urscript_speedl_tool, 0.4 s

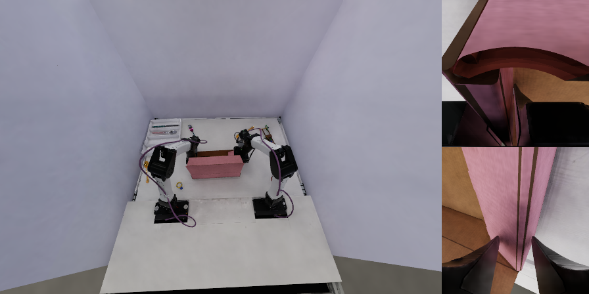R 121 886 439, -38 92 -4, 92 38 6, 44. L -189 938 421, -2 100 -6, 100 2 6, 8. Camera 957, 1 84 54, 100 -1 0

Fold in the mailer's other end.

speedl(in_tool([0.001, 0.010, 0.013, -0.60, -0.12, 0.01]), a=5) # right
rq_move(173) # right
speedl(in_tool([0.000, 0.000, 0.001, 0.00, 0.00, 0.00]), a=5) # left
rq_move(255) # left
